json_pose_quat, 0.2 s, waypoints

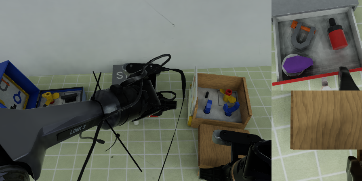R 213 -150 48, 25 -7 -97, -22 -97 1, 14. L 407 25 100, 58 -7 -81, -12 -99 0, 30. Camera 24 42 581, 67 2 -74, -1 -100 -4
{"right": {"position": [0.213, -0.150, 0.048], "rotation": [0.020, 0.985, -0.111, 0.130], "gripper": 0.014}, "left": {"position": [0.407, 0.025, 0.100], "rotation": [0.020, 0.950, -0.058, 0.307], "gripper": 0.030}}

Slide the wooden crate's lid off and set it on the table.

{"right": {"position": [0.218, -0.143, 0.035], "rotation": [0.007, 0.991, -0.099, 0.084], "gripper": 0.008}, "left": {"rotation": [0.020, 0.950, -0.057, 0.307]}}
